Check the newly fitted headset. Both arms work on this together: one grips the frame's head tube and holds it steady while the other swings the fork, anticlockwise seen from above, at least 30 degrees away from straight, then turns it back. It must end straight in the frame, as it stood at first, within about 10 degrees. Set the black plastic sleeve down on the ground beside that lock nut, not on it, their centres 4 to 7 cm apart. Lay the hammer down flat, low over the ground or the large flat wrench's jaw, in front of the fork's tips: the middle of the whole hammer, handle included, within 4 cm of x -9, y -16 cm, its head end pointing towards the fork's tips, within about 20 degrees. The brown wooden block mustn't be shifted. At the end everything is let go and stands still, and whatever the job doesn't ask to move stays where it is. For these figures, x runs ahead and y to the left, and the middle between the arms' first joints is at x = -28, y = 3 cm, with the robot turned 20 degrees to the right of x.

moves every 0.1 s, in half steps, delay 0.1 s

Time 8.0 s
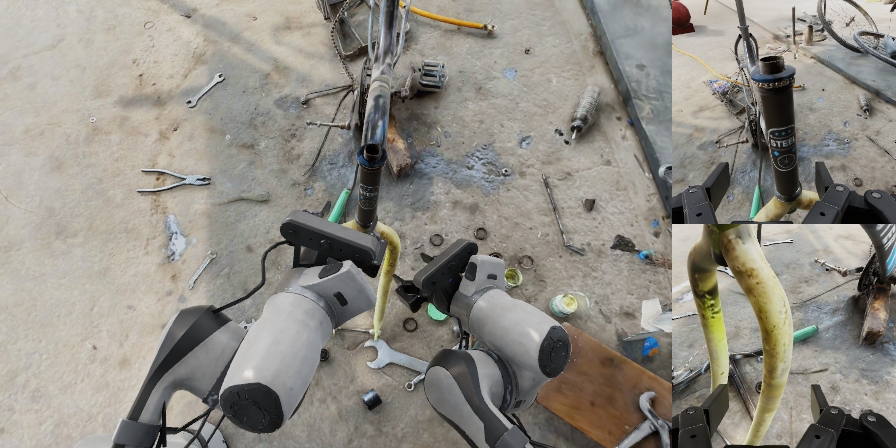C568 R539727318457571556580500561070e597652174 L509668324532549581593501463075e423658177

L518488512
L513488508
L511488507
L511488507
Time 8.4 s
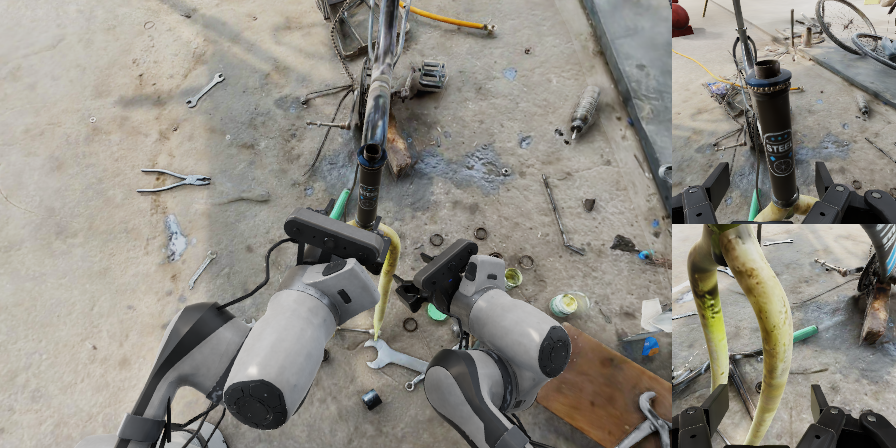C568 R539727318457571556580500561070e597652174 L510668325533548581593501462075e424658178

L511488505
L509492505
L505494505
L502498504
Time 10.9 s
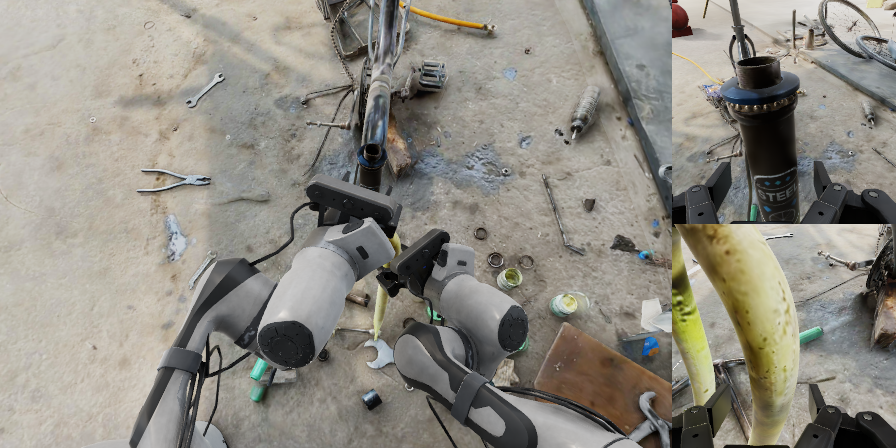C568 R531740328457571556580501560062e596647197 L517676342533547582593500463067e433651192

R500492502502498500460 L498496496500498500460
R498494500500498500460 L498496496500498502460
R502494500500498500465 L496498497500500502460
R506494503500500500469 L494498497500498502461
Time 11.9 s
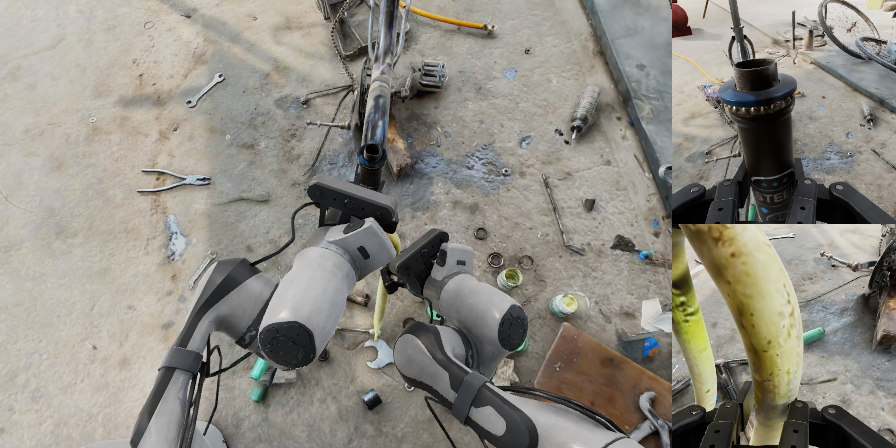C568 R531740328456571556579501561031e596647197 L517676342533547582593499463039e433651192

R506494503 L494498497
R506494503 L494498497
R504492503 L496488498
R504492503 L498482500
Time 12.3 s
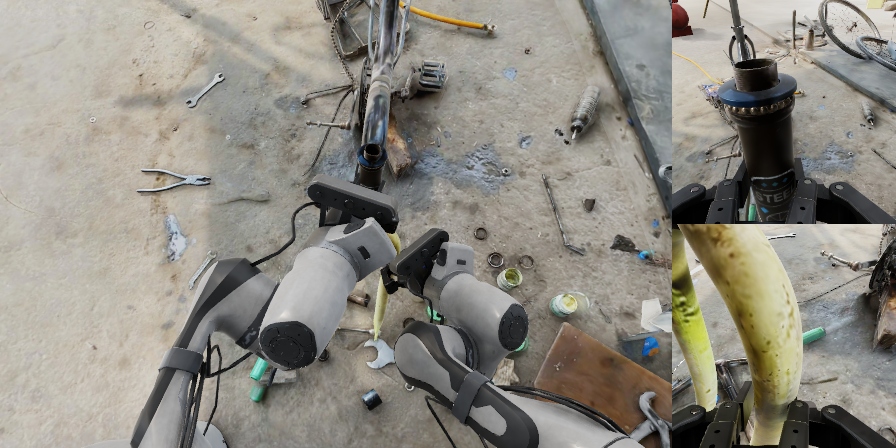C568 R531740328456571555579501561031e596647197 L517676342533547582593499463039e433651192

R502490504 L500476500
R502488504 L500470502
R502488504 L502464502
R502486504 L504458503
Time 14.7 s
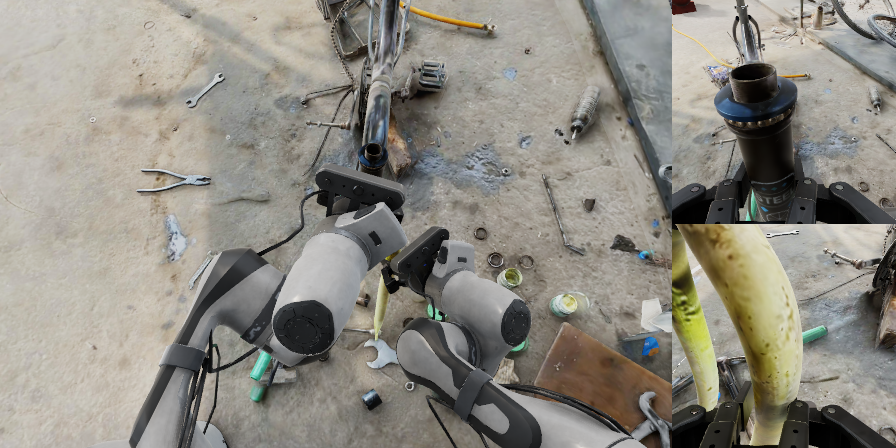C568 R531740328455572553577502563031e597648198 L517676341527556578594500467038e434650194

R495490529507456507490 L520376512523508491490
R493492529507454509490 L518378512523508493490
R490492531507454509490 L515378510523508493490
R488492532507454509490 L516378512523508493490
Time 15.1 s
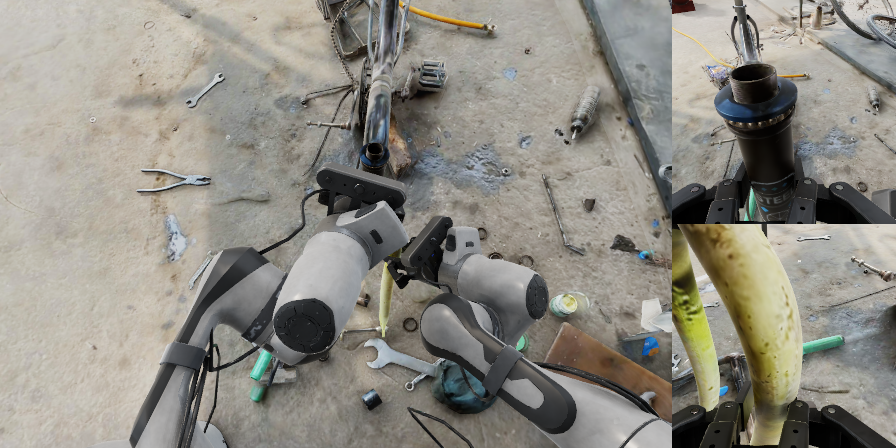C568 R532740331443570543564504577031e605652202 L518675342528556578594500467038e434650195

R484490532505454509490 L514378512523508493490
R484492532507452509490 L514378512523508493490
R482492532507452507490 L511378511523506493490
R480494533507454507490 L511380511523506493490
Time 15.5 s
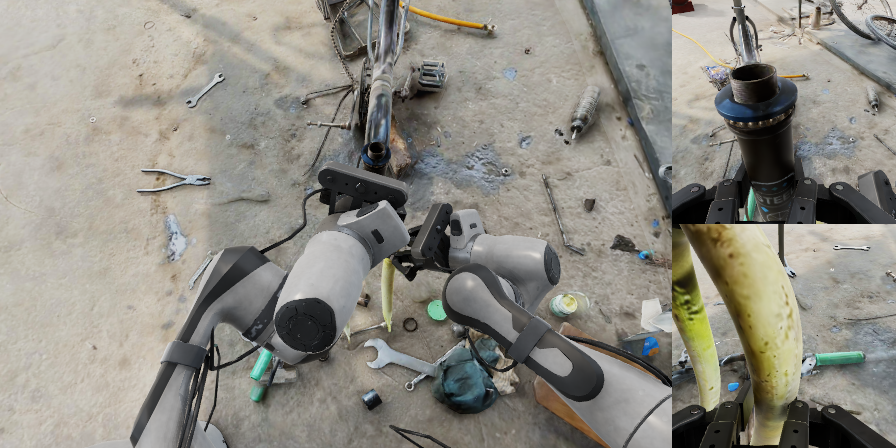C568 R531741333433567530546506588031e612656210 L519675342528556578594500466038e434650195

R481494528507464505490 L509382509523506493490
R481494526507466505490 L509382509523506493490
R479496529507464505490 L509382509521506493490
R479496527507468505490 L511384509521506493490
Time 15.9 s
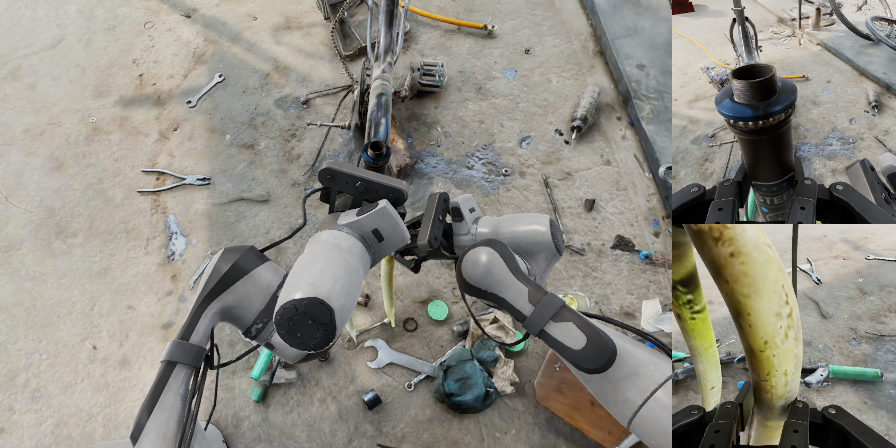C568 R530740335426565519531508595031e616660217 L519675342528556578594500466038e434650195

R479496527507470505490 L511384507521506493490
R479498525507472505490 L511386507521506493490
R481498523508478503490 L511386507521506493490
R482498520508484501490 L511386507521506493490
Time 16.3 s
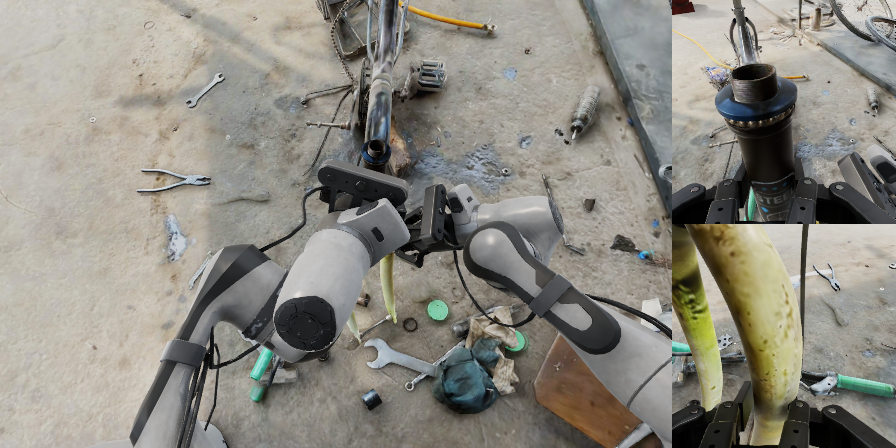C568 R529740337423563509519509598032e618663222 L519674342528556578594499466038e434650195

R484498520508490501490 L511386507521508493490
R484498518508492499490 L511386505521508493490
R484498518508492499490 L511386505521508493490
R484498518508492499490 L511386505521508493490
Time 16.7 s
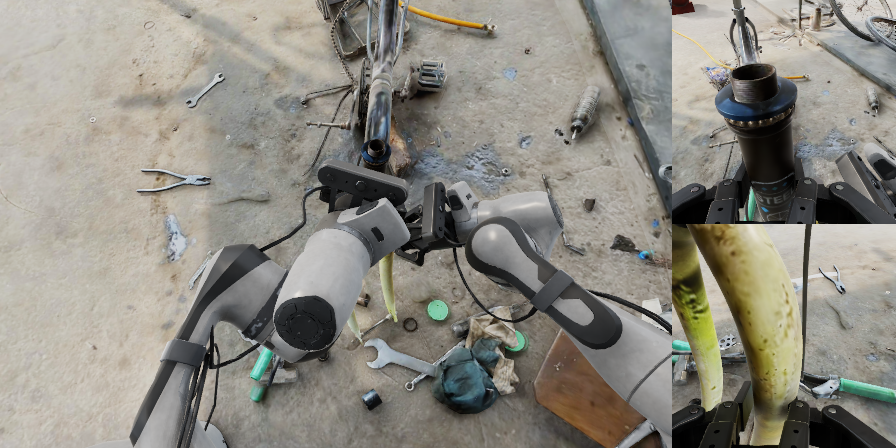C568 R529740337422563508516509598032e619665224 L519674342528556578594499466038e434650196

R484498518508492499490 L511386505521508493490
R486498518506494499490 L511388505521508493490
R486498518506496499490 L511388505521508493490
R486498518506496499490 L511388505521508493490
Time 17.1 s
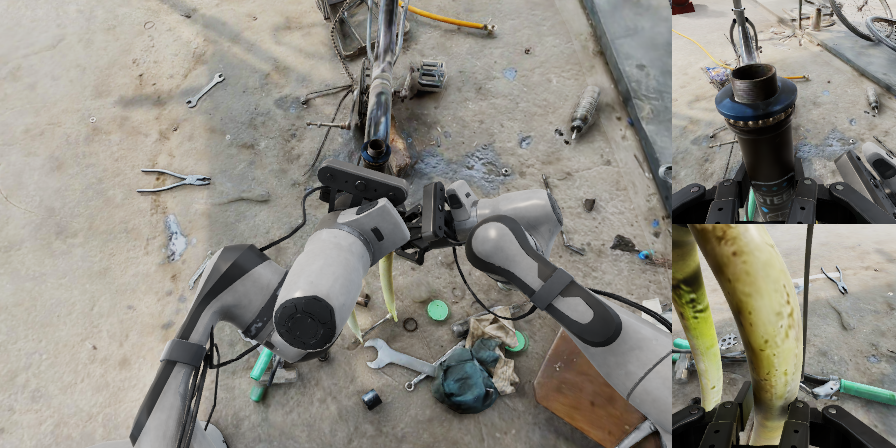C568 R529740337422563506515508599032e619665224 L518674342528556578594499466038e434650196

R486498518506496499490 L511388505521508493490
R486498518506498499490 L511388505521508493490
R488498516506498499490 L511388505521508493490
R488498516506498499490 L511388505521508493490
R490498513506504499490 L511388505521508493490
R491498511506512497490 L511388505521508493490
R495496505505524495490 L511388505521508493490
R500496500505538493490 L511388505521508493490
R503496494503548492490 L511388505521506493490
R508496487501554490490 L511388505521506491490
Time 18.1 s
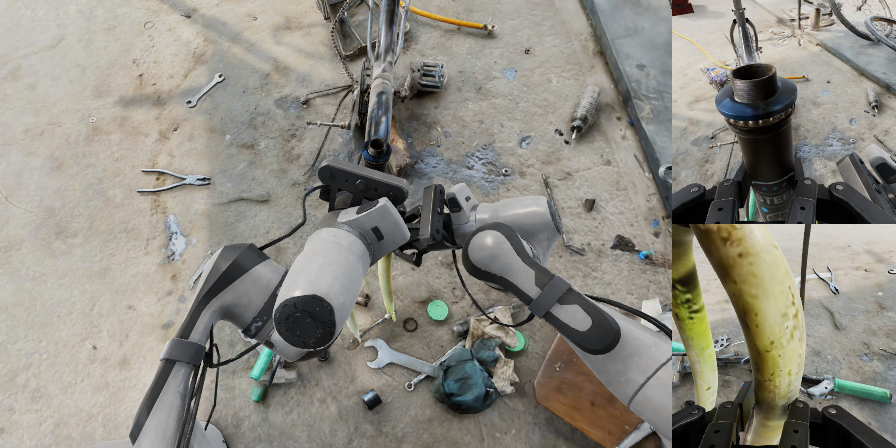C568 R529740337424563513521506598032e618664221 L519674343528556578594500466038e434649196

R512496482499556490490 L510390503521504491490
R512494480499556490490 L510390503521504491490
R509496479499556490490 L510390503521504491490
R508496479499554490490 L510392503521504491490
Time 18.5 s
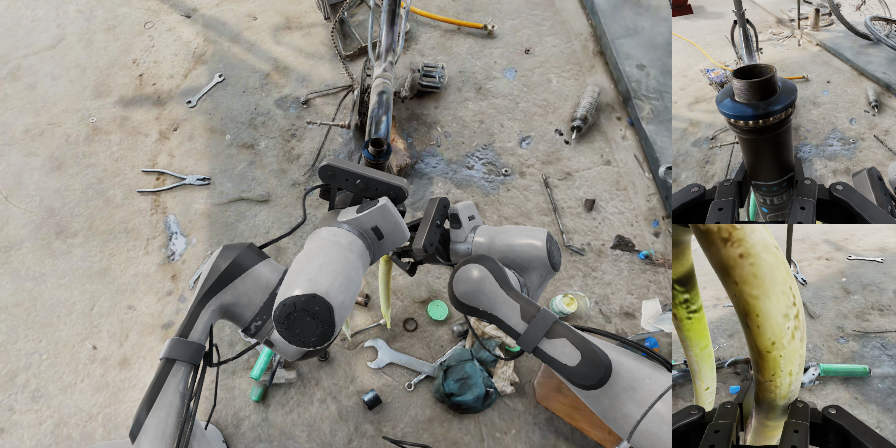C568 R530739335431566530543505590032e615659211 L518674343528556578594501465038e434649196

R505496477499554492490 L512392501521504491490
R505498477499554492490 L512392501521506491490
R503500475501554492490 L514394500521506491490
R501500474501554492490 L514394500521506491490
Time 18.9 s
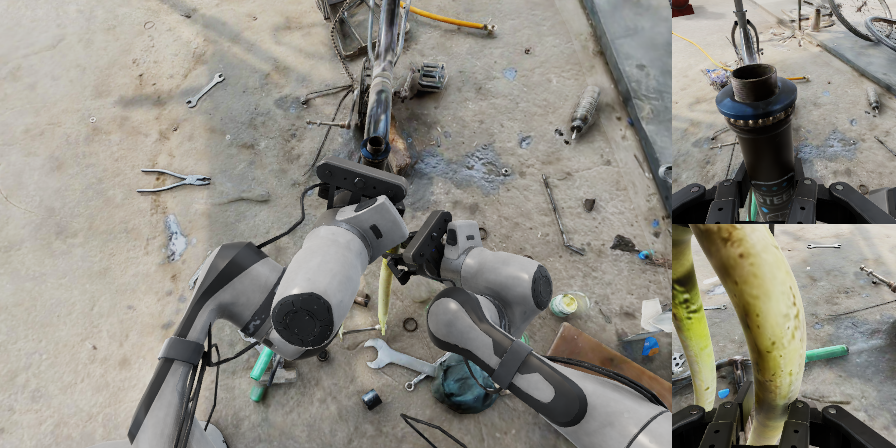C568 R531738332443569544563503577032e607653203 L518673343528556578594500466038e434649196

R501502478501548494490 L516396498521506491490
R500502480502540496490 L516396498521506491490
R500506486502526498490 L518408496521506491490
R501510490502518500490 L518420496521506491490
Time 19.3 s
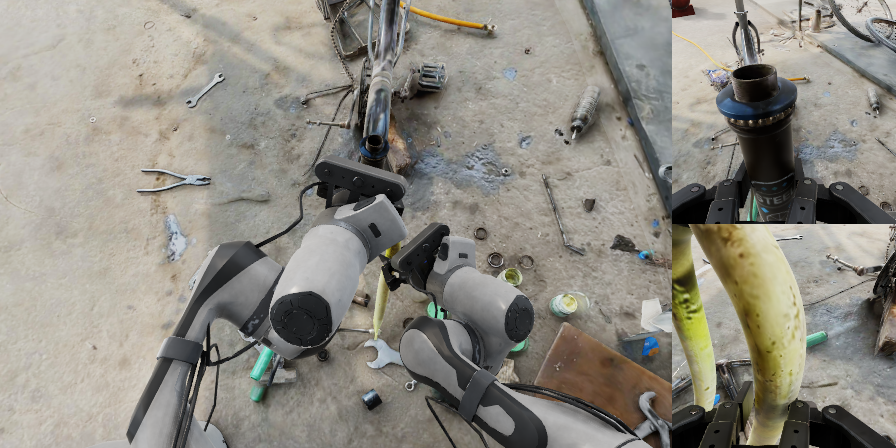C568 R531738329455571554577500563032e597648197 L517673343528555578594500466038e434649196

R501514492502512500490 L517446494521506491490
R503516494502508500490 L517466494519506492490
R503518494502508500490 L517480494519506492490
R503518494502508500490 L515492494517506492490
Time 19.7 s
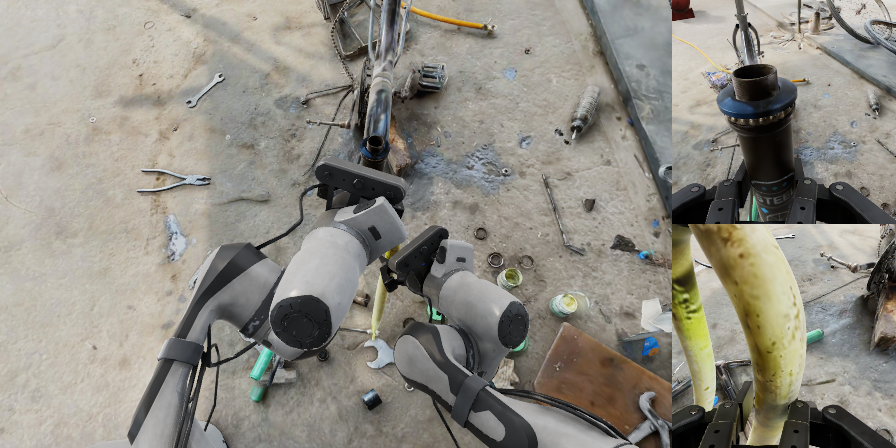C568 R531738328457571556579500561032e595647196 L518673343529554579594501465038e434650195

R501516494502506500490 L514500496515504492490
R500512496502506500490 L510504499513504492490
R500510496 L508508501511504495490
R498506498 L507510505509502495490
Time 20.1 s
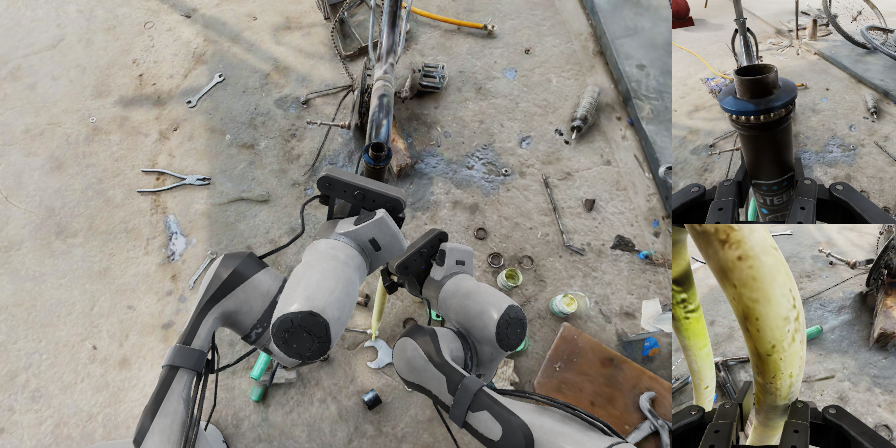C568 R531740328458572556580500560032e594647196 L519675342530551581594501465038e434650194

R498504498 L507514507507502495490
R498506498 L507520505505502495490
R498506498 L507526505505502495490
R498506498 L507530505
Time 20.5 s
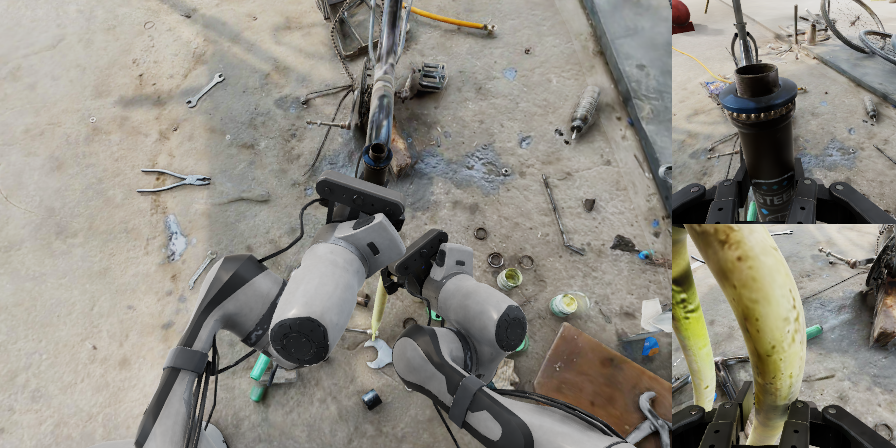C568 R531740328458572556580500560032e594647196 L519675342531549582593501464038e434651193

R498506498 L507530505
R498506498 L507530505
R498506498 L505530505
R498506498 L505530505
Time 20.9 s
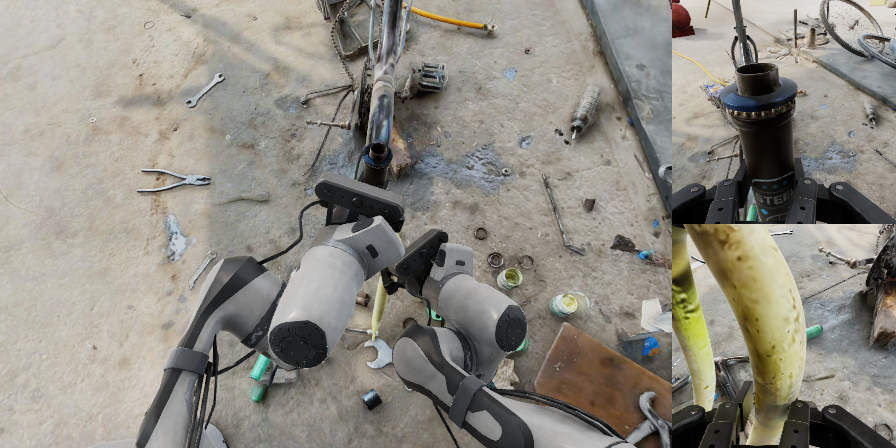C568 R531740328458572556580500560032e594647196 L519675342531547582593501464038e435651193

R498506498 L505530505
R498506498 L505530505
R498506498 L505530505
R496506498 L505530505
R498506498502504502538 L505528505500502498536
R498506498502504502538 L507526507500502498536
R498504498502504502538 L507520507500502498536
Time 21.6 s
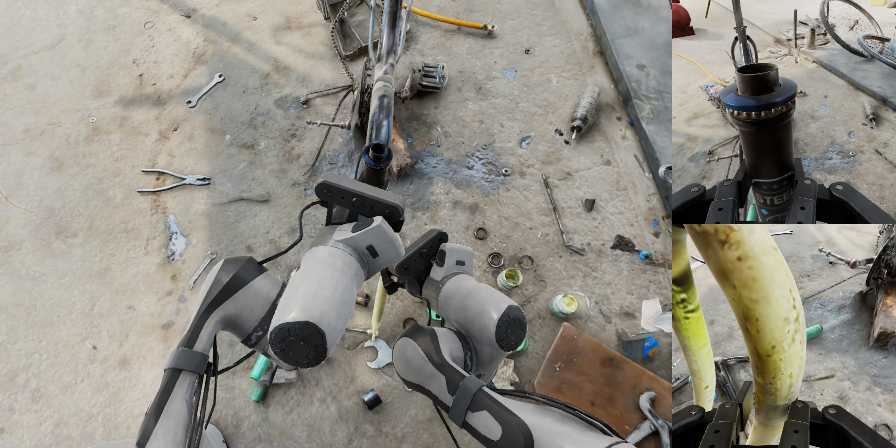C568 R531739329458571557580499560036e594647196 L519674342532546583593501464042e435651193

R498522484494504503530 L502534504494500501529
R511518460492504501520 L491542479486502504520
R524500447490504501510 L480540454481504506511
R540484431490504501500 L467542429473508509500
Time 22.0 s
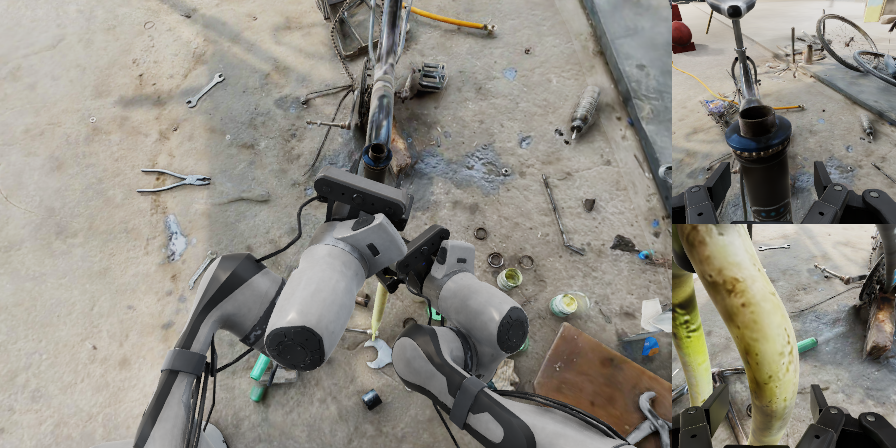C568 R531735330458568560580497560070e595647194 L520666342533542585593501463074e434651192

R555474419490504501500 L463548410467512512500
R562472412490504501500 L464556402465514512500
R564490416488490497500 L465596412460520517500
R563510420487478494500 L467634425455524524500
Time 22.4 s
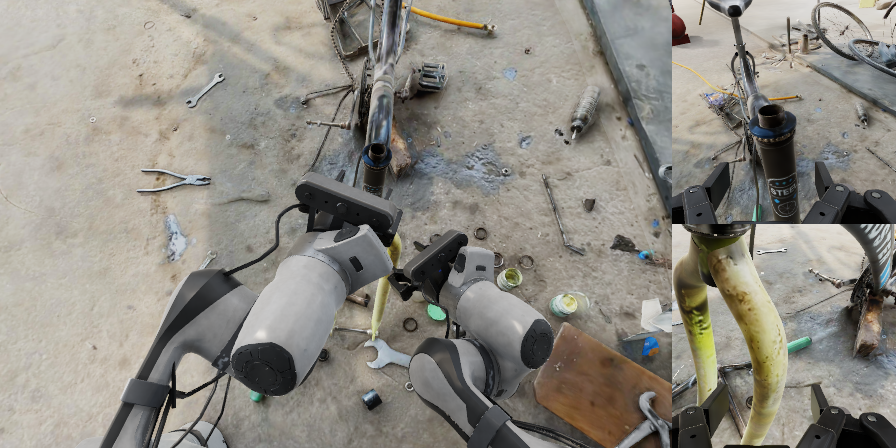C568 R537726324459568560580496560070e596650180 L513660332534548581591503459075e425652186

R545526438487480494500 L478640450460520521500
R529536454487484495500 L492636467466516516500
R529546460487480494500 L494650468464518516500
R538554461487474490500 L492668465460522521500
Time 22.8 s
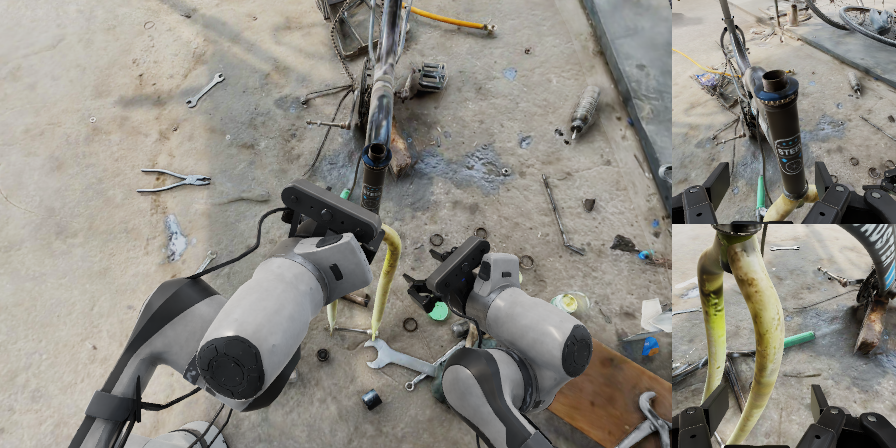C568 R544723318455570556574495567070e601655171 L508664326535558573588506453075e417653185

R534550468487480490500 L496656466464518516500
R533542472487480492500 L496654466464518516500
R537542471487476490500 L495662462462522519500
R529542474487480492500 L500646464466518516500
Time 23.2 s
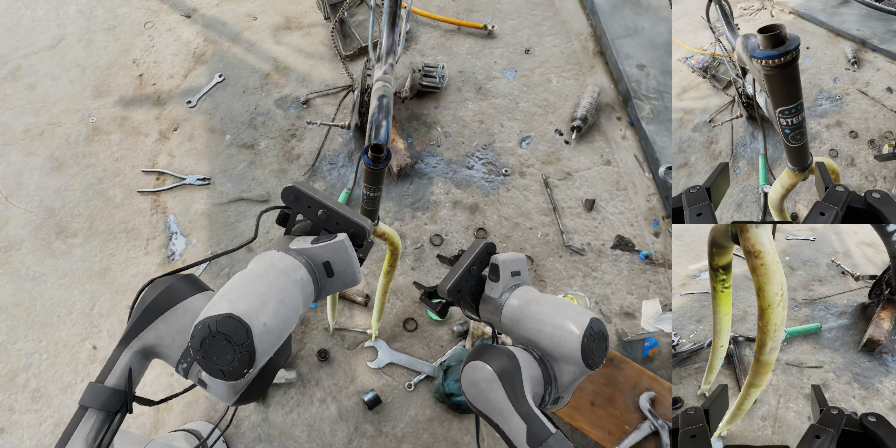C568 R549725315452572550566492575070e603657169 L505673325534567566585509448075e414652186

R535544474487476492500 L497656460462522517500
R521540477487482494500 L503638461467516514500
R523540475487480494500 L501644458465518514500
R531542472487474492500 L496656454462522519500
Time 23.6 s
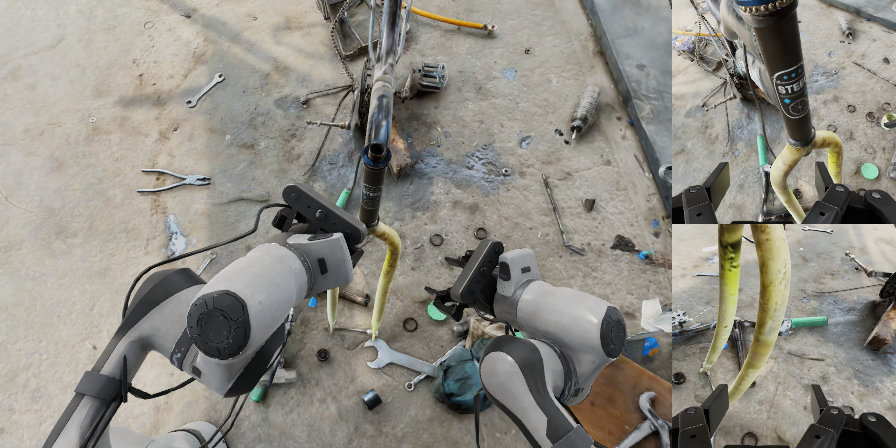C568 R554727314451575544558490581070e605658170 L502681323533574559581510442075e412651188

R525540475487480494500 L501644456466518516500
R533540474487476492500 L498654452464522516500
R533540474487476492500 L498654450462522519500
R525538477487480492500 L502640451465518514500
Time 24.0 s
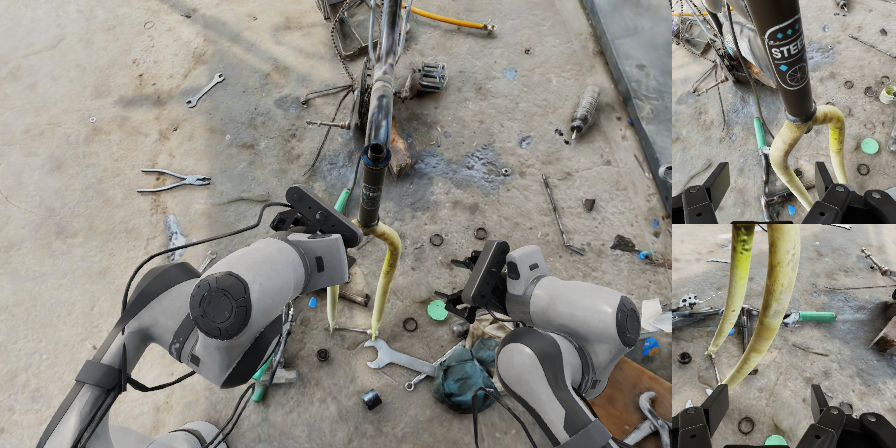C568 R558729312449577538549489587070e607658170 L499690322530581551576511437075e411650190

R531540476487478492500 L499646446464520516500
R539544473486472488500 L497656440460524519500
R531542476487478490500 L499644442464520516500
R532542478487478490500 L499642442464520516500
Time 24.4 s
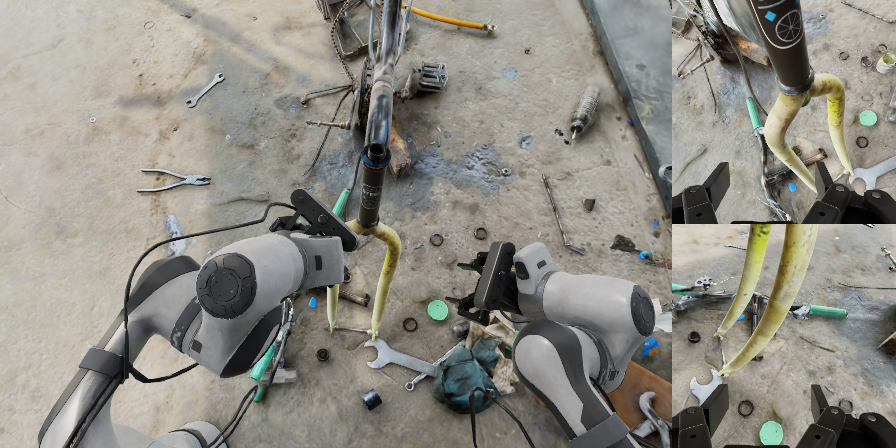C568 R563731310448579532538488592070e608659171 L496699320527587542571511431075e411649193

R538544477486474488500 L498648436462522519500
R530542478485480490500 L502634437466518516500
R538542477485476490500 L498644434462520519500
R538542477484476488500 L498642432462522519500
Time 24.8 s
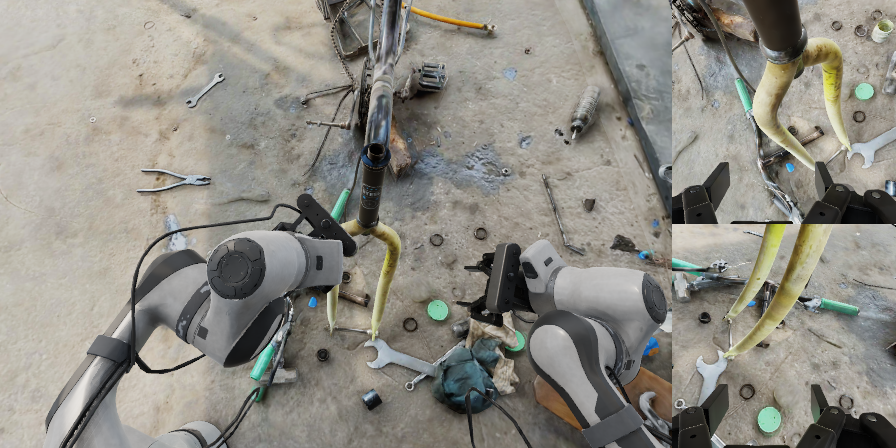C568 R568732309448581525527487596070e610659174 L494707318523592533566510426075e411648197

R530538478487482490500e492484531 L498628436468518516481
R536540478486478488500 L498636432466520518481
R543542475486474486500 L493646422462522523484
R535540476486478488500 L493634426466520520494
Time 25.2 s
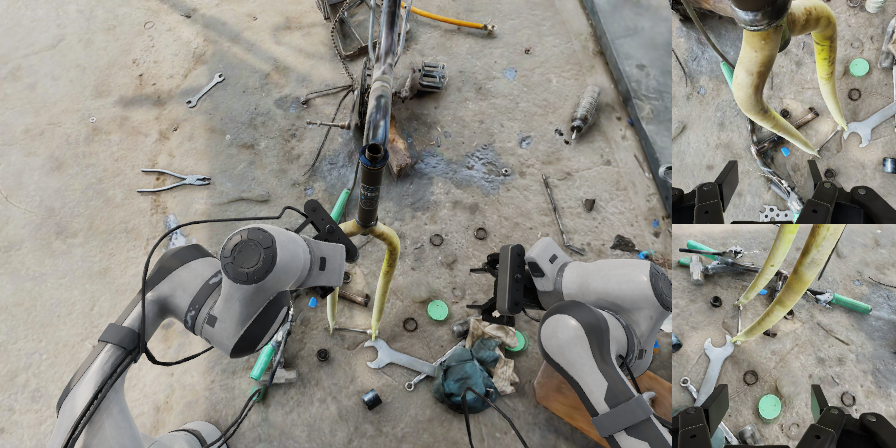C568 R573734307449584519515487598070e610658176 L493716315518595524561508421058e412646200

R536538478487480490500 L491632429466520520500
R539540475484476488500 L489638425471520526500
R532536478485482490500 L489622429475518523500
R538536477484478488500 L488634421475520527500
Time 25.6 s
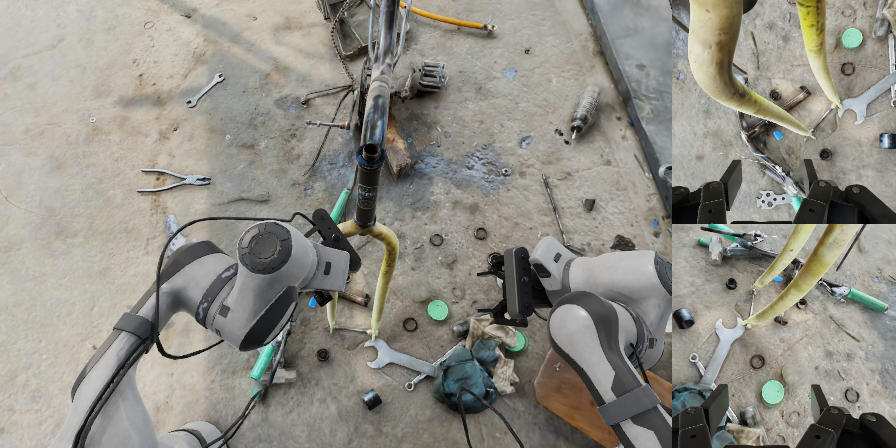C568 R578737306450586513504487599070e610657179 L492725312513598515555506417056e413645204

R541536475486476488500 L486640415474522531500
R533534476487480490500 L486626421477518527500
R539534475486478488500 L486632415475520529500
R545536472486476486500 L483638409476522533500
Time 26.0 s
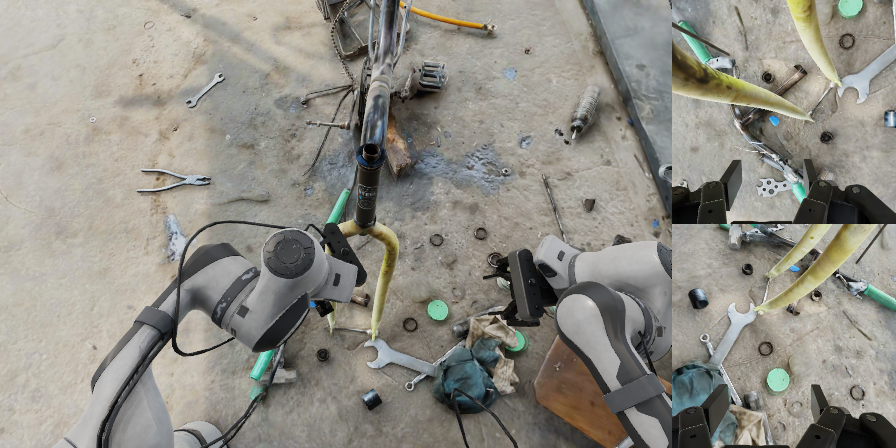C568 R583739305453588507492488599070e611657182 L491734308504599510549507413056e415644207

R535532476486480488500 L484622415477518529500
R539532475486478488500 L481628412478520531500
R543534475486476488500 L478634406476520533500
R535530476487482490500 L479618414479516529500
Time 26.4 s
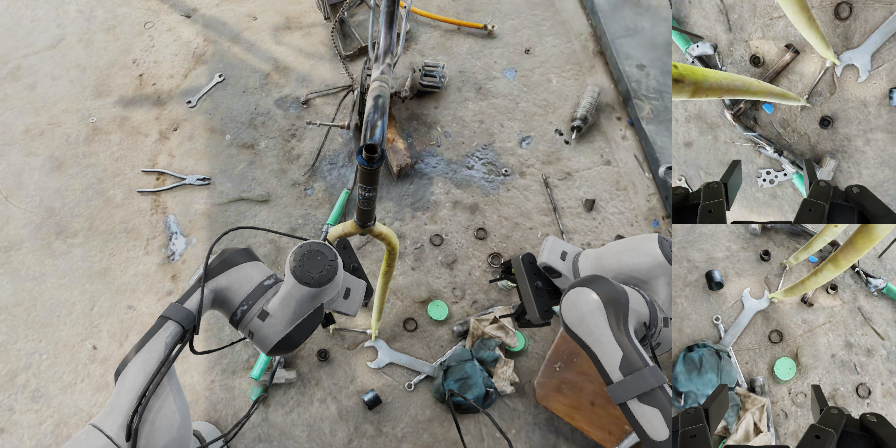C568 R588741303456590501481490598070e611656185 L490743303495600507542509410056e418644211

R539530475486480488500 L478624406478516531500
R545530472486476486500 L476628402478518533500
R537528475486480488500 L475614410479514529500
R541528475486478488500 L476620404478514533500
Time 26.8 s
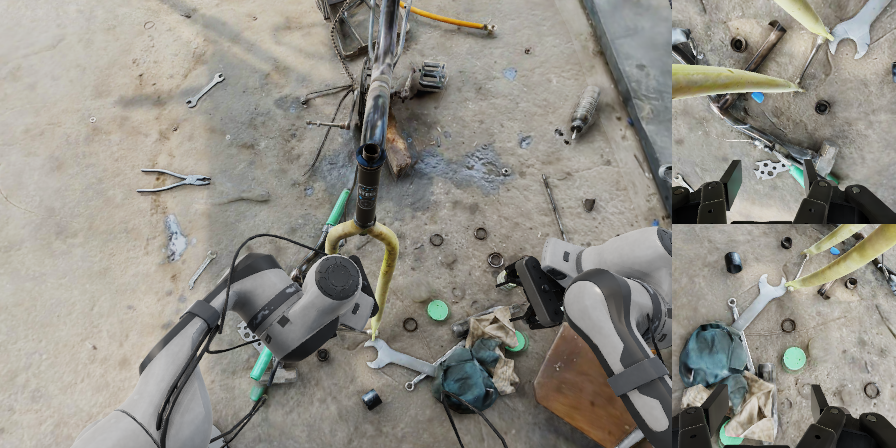C568 R593743302460592496469491595070e611656187 L490752298485599504534509406056e421643215

R545530472486476488500 L474626398478516535500
R537526473486482488500 L473610409480512531500
R541526473486480488500 L474616400480514533500
R529522476487486490500 L472596415481510528500
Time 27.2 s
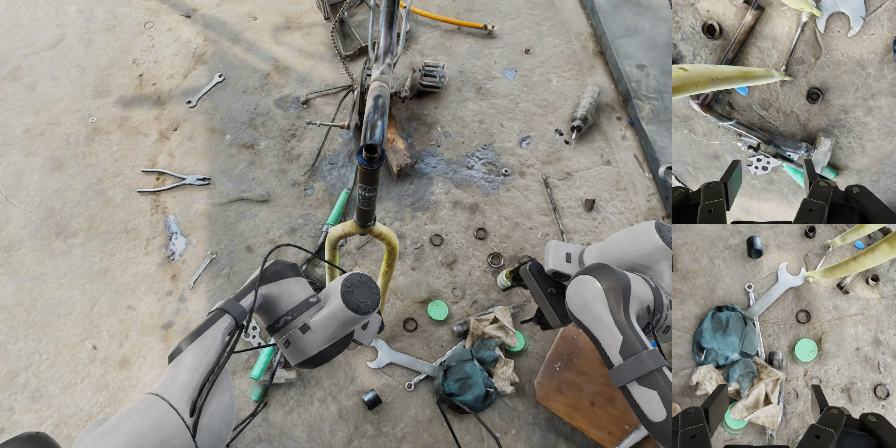C568 R598745300465593491459494591070e611656190 L490761293476597502527509404056e425643220

R522518479487490492500 L469604407482514532500
R514516482487496494500 L468612399480516535500
R510514481489500493500 L467618393479518539500
R508514481489500495500 L470600403480514533500
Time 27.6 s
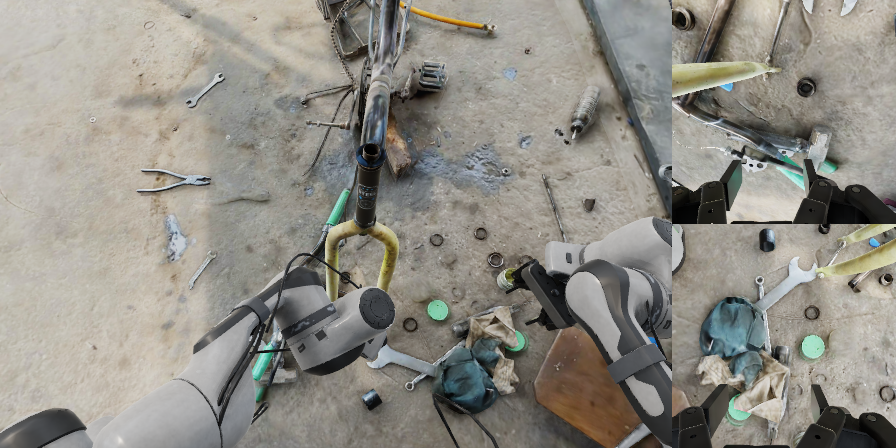C568 R600746300467594488454495589070e611655191 L489769288466594501521509403056e429643226

R508514481489500495500 L472584415481510526500
R506512485491502495500 L470576421483508526500
R505508491494502497500 L468572421483510528500
R502504496 L468574417483510528500
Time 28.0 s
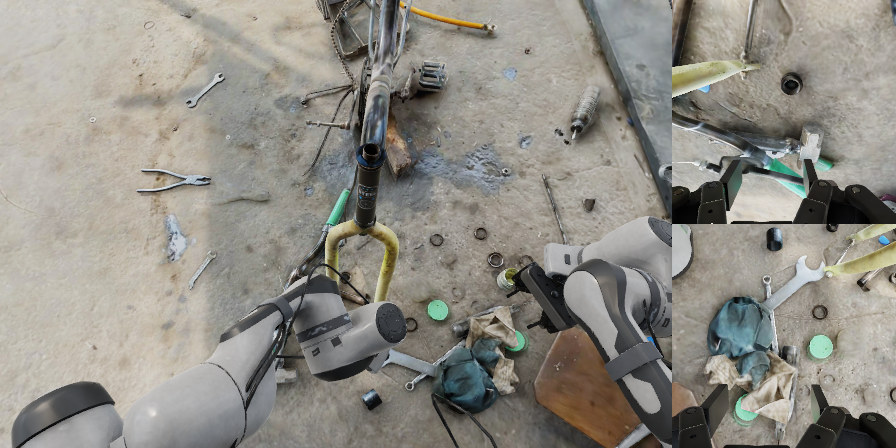C568 R601747298469594485453499588070e610655192 L489777284459591500516507401056e434645233

L470574415483510526500
L468568419485510526500
L467562423485508524500
L467556425487508524500
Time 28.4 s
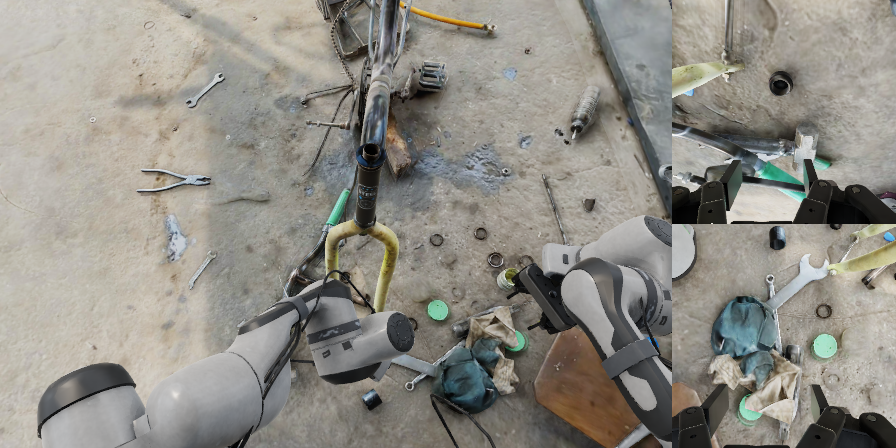C568 R601748298470594484454501589070e610654193 L489782281454589500512506401056e437646238

L465552428487508522500
L465550428487508522500
L465550426487508522500
L463544430486506520500
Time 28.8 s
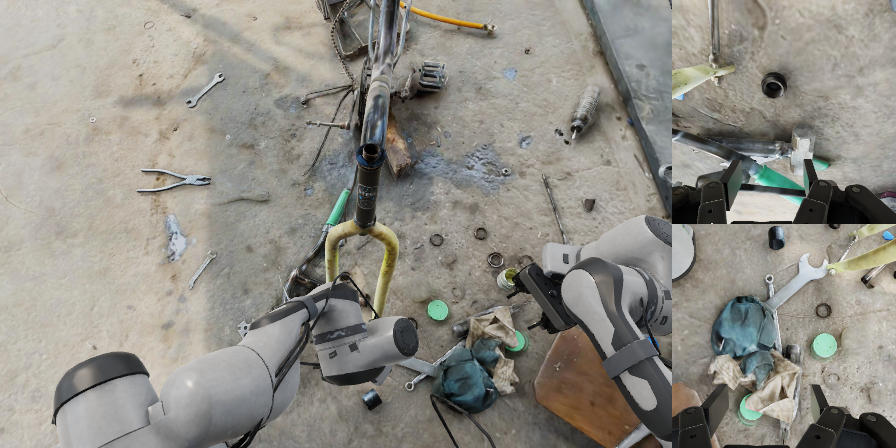C568 R601747298470594484454501589070e610654193 L489785279451587499510505401056e440647241

L464540432488506518500
L464536436488504518500
L464532438490504517500
L464532438490504517500
